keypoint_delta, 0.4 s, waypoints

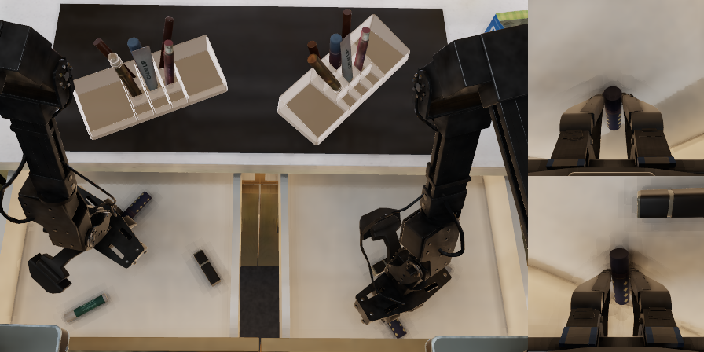R 220 951 164, -5 99 -14, 88 11 45, 18. L -226 951 320, 7 92 38, -74 -20 64, 18. Camera 810, 2 92 39, 100 -2 0

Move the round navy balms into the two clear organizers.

R501456509507501507491499499 L497457485509502494496499504
